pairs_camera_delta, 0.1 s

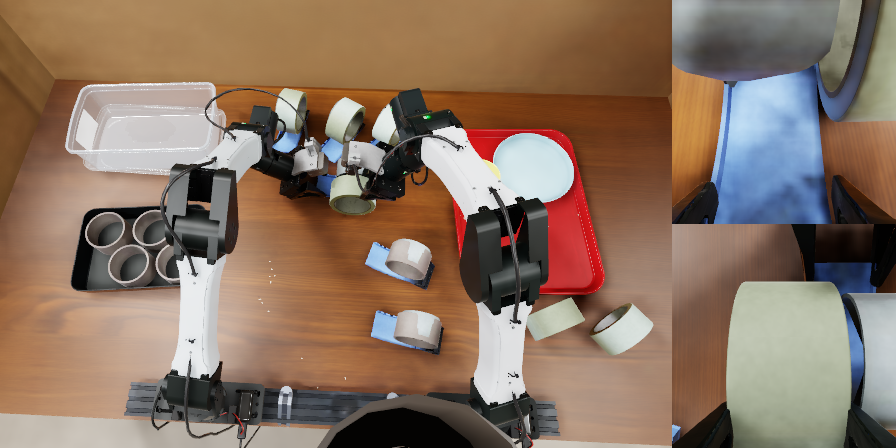R 62 -79 901, -50 31 81, 9 -91 40, 48. L -35 -94 1003, 78 28 56, -5 92 -39, 54. Camera 908, 0 -39 -92

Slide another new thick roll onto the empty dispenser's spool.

R: position x=-4 y=-5 z=-12 rotation rx=+1.1 ry=-0.4 rz=+0.1 grip=-44 | L: position x=+0 y=-3 z=-1 rotation rx=-0.5 ry=-0.2 rz=-0.3 grip=-41
